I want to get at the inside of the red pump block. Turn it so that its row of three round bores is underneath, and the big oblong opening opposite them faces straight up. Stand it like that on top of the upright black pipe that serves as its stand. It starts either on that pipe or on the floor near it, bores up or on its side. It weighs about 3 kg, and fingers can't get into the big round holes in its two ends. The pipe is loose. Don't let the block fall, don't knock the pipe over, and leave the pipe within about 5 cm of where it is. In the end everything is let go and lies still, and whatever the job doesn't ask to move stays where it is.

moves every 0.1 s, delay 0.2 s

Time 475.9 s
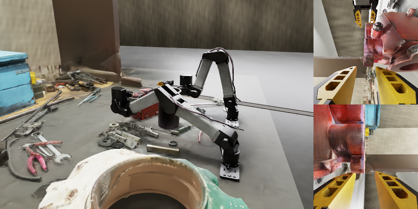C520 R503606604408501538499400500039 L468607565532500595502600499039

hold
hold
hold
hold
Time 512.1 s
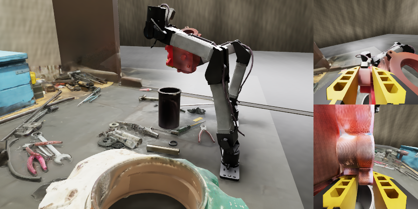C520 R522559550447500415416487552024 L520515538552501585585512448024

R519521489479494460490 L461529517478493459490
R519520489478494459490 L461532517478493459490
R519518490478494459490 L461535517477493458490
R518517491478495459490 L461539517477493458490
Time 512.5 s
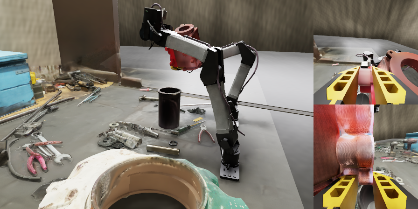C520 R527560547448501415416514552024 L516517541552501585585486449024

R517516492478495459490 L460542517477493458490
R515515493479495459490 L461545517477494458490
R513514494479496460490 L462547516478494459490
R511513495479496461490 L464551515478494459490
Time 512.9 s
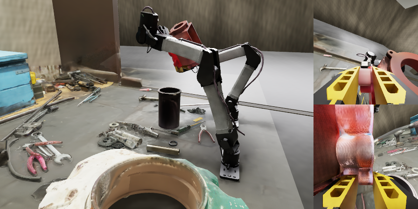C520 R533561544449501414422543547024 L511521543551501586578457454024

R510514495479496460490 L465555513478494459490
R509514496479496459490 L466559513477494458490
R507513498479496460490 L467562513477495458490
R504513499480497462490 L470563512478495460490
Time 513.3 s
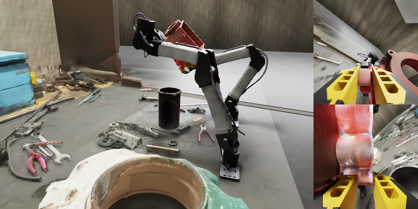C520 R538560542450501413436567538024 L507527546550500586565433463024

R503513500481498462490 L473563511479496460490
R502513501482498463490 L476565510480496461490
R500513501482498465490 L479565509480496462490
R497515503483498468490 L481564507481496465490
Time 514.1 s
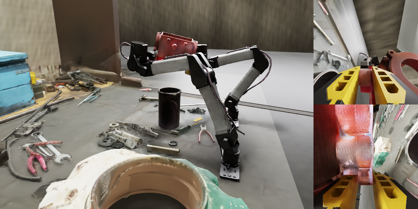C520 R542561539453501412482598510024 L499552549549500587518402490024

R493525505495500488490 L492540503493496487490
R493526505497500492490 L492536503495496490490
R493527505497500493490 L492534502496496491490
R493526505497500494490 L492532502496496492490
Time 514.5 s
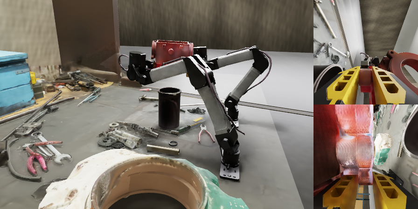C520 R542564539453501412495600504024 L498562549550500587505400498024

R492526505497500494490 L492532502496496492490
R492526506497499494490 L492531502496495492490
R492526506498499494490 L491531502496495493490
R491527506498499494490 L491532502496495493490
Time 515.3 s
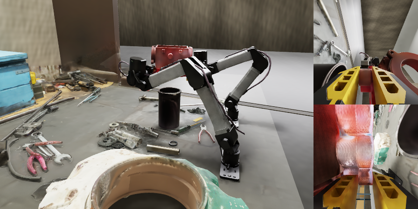C520 R543569539454501411498600502024 L499568549551500586503400499024

R491519506499500497490 L491520503498494495490
R491517506499500497490 L491517502498493495490
R492518506499500497490 L491518502498493495490
R492518506499500497490 L491518502498494495490
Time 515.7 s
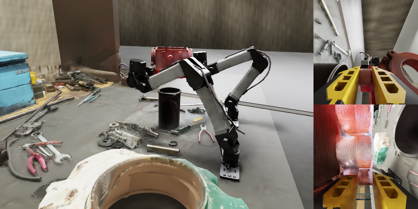C520 R543571539454501411499600502024 L499570549551500586502400499024

R493515506 L493512503499495497490
R494511505 L494506504499496498490
R496507503 L496500504500496499490
R498504502 L497497503
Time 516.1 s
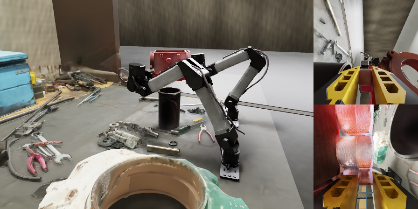C520 R542574539455501411502600500024 L497575549549500587498400501024

R498502501 L498496502
R499502501 L498497501
L498497501
L498497501
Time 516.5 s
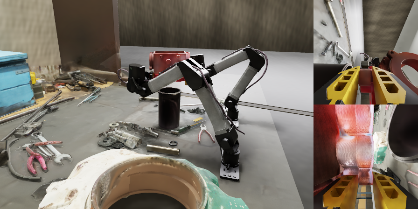C520 R541575540455502411501600501024 L497575549548500588500400501024

L499496501
L500496501
L500497500
L500497500
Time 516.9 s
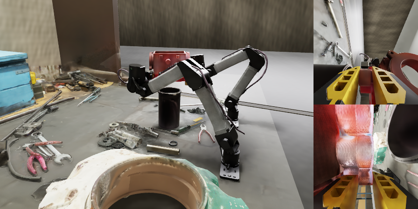C520 R541575540454502411501600501024 L497575550547500588499400501024

R501508500 L501504500
R501515501 L502512500
R501521501 L502518500
R501523501 L501522500
R500522501 L501521500498501497490
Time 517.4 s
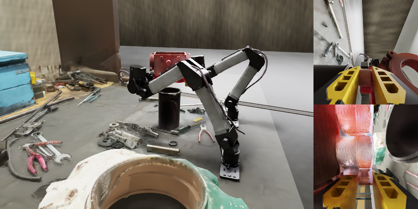C520 R541577540454501411500600502024 L497577550546500589500400500024

R500521501499500497490 L500522500498502497490
R500518501498500497490 L500520500498502496490
R500517500499500497490 L501518500498502496490
R500514500498500495490 L501518499497502495490
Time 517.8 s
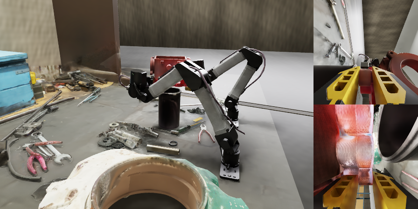C520 R541583540454501411498600503024 L497582550545500589502400499024

R500513500498500496490 L500517499497502495490
R499514501498500496490 L500516500497502496490
R499514501498500496490 L500517500497502496490
R499511500498500495490 L500514499497502496490
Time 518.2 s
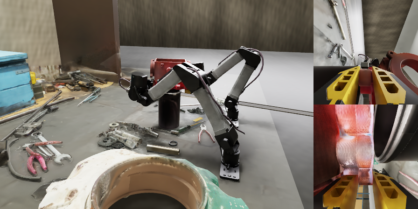C520 R541586540454501411498600503024 L497585550545500589502400498024

R500511500498500495490 L500515499497502495490
R499512500498500496490 L500516499497502496490
R500511500498500496490 L500514499497503496490
R500511500498500496490 L501513499497503496490
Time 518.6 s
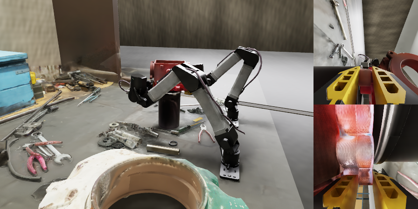C520 R541588540454501411498600503024 L497587550545500589502400499024

R500511500499500496490 L501513499498503497490
R500511500499500496490 L501513499498503497490
R500510500499500497490 L501513499497503496490
R500510500498500496490 L501514499497503495490
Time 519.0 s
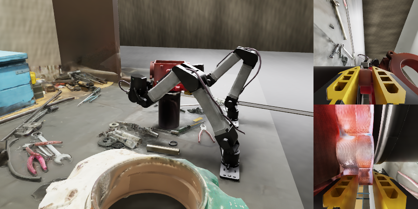C520 R541588540454501411498600502024 L497587550545500590502400499024

R500510500498500495490 L501513499497503496490
R500511499499500496490 L501512499497503496490
R500510499499500497490 L501511499498502497490
R500510499 L501510499499502498490
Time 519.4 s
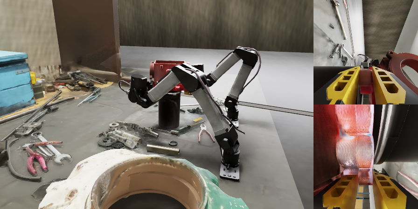C520 R541588540455501411499600502024 L497587550545500590501400499024

R500511499 L501509499499502499490
R500511499 L501508499498502499490
R500511500 L501508499
R500511499 L502507498
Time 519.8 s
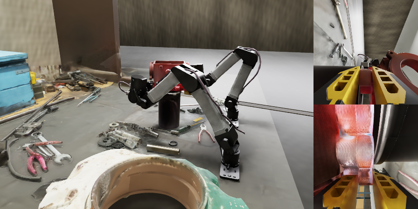C520 R541588540455501411500600501024 L497588550545500589500400500024

R500511500 L501508498
R500511500 L501508498
R500511500 L501508498
R501507499500501499514 L501509499500500499514
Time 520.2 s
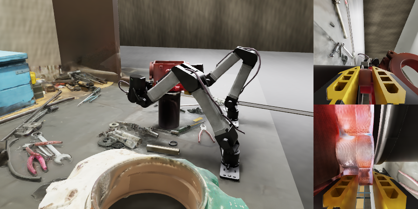C520 R541588540455501411500600501024 L497588550546500589500400500024

R502504499500501499511 L501509499500500499511
R502501499500501498509 L501511499499500498509
R502499499 L502510498498501497500
R501496499 L502509498498501497500
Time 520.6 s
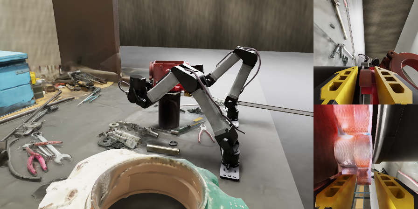C520 R541589540455501411501600501035 L496588550546500589501400499034

R499496500 L502509498498501497500
R499496500 L504507497498502498500
R499496500 L505506497499503498500
R499496500 L505501497
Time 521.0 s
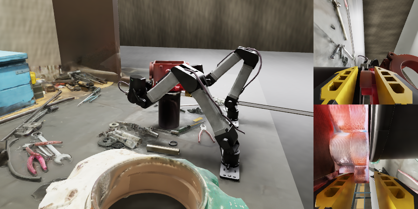C520 R542589540455502411501600501035 L496589551544500590500400500034

R498496501 L504500497499503498500
R498497501 L504502497498503497500
R498497501 L504502497498502498500
R498498501 L504502497498502498500
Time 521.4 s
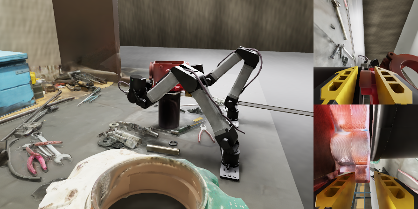C520 R542589540455502411501600501035 L496588551545500590501400499034

R498499501 L504500497
R498499501 L504498497501502502500
L504498497
L504499497
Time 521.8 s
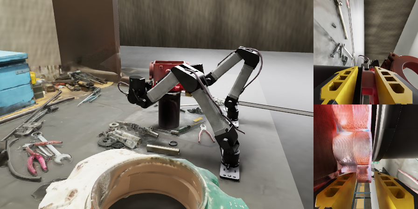C520 R542589540455502411501600501035 L496589551544500590498400502034

L504499497
L503499498
L503500498
L503500498
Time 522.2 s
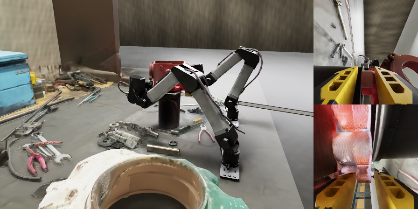C520 R542588540455502411501600501035 L496589550545500589499400501034

L502501499
L501502499
L501502499
hold
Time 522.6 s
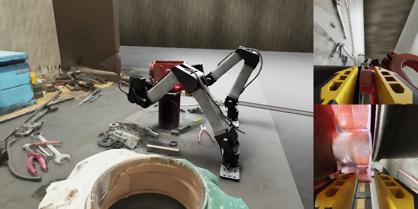C520 R542588540455502411502600501035 L496588550546500589499400500034

hold
hold
hold
hold
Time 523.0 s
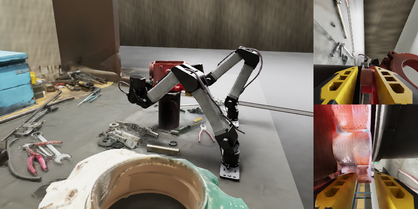C520 R542588540455502411502600501035 L497589550546500589499400501034

R501501505500502501500 L496500497
R503502509500505501500 L491500494500498500500
R506503514500508500500 L486500489500496500500
R511503515500509500500 L483501487500495500500
R516503516500510501500 L481501485500494500500
R519503517501510502500 L479501483500494500500
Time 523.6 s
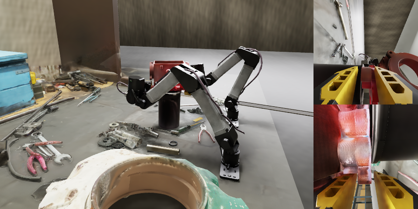C520 R541588543449502414503600500034 L494589547543500590499400501034

R521504517501511502500 L477501480500493500500
R522505516501511502500 L477501479500493500500
R520505510502508503500 L482501484500495500500
R518514505499506499540 L486501487500496500540
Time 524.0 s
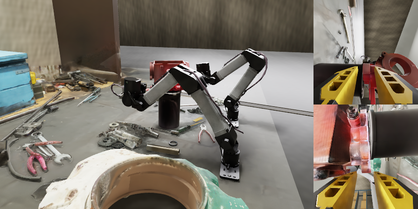C520 R544587551436502423502600501033 L486589541536500593499400501034

R516519502497504497540 L489501490500497500540
R515519502496504496525 L490501490500497500525
R513519500496502496508 L491501491500497500507
R512519499495501495500 L492501493
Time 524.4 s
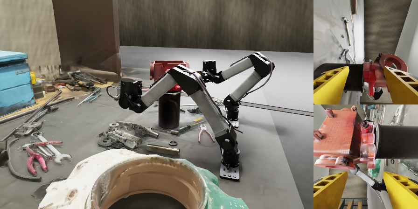C520 R547584555428501431497600505075 L482589535531500595499400501075

R511520498494501495500 L494501494500498500500
R512520498495501495500 L494501494
R512520498494501494500 L494501494500498500500
R511519498495500495500 L494501495
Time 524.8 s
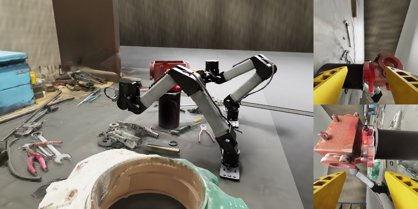C520 R549584557424501435496600506080 L479588533528500596499400501080

R509517496497499498500 L496501498
R507517494497498498500 L498501500
R507519493496497496500
R506520494494497494500
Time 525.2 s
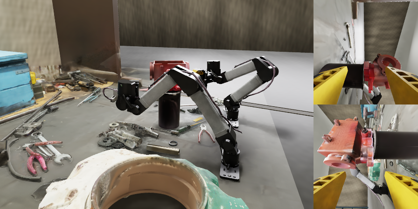C520 R550584559422501438497600505080 L478588531527500596499400500080

R506518494496497496500
R505513495
R504509497
R502505498
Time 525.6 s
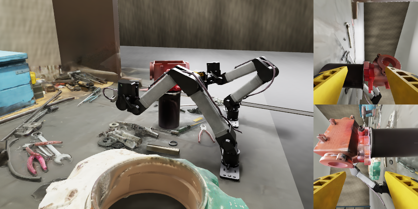C520 R551587558423502437501600501080 L478588531527500596499400500080

R501502499
R500502500
hold
hold
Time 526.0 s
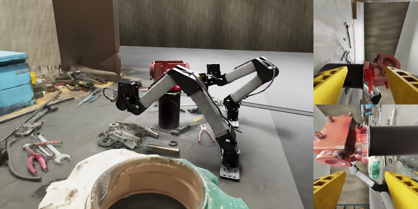C520 R552588557423502436501600502080 L478588531527500596499400500080

hold
hold
hold
hold
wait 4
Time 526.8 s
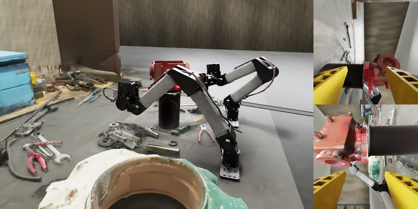C520 R552589557424502436501600501080 L478588531527500596499400500080

L499502500
L499502500
L499502500
L500503500
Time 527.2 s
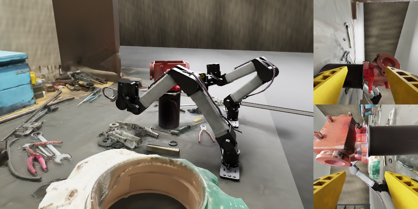C520 R552589557424502436501600501080 L477588531527500596500400500080

L500503500
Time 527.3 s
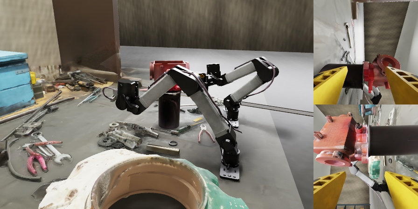C520 R552589557424502436501600501080 L477588531527500596500400500080

done
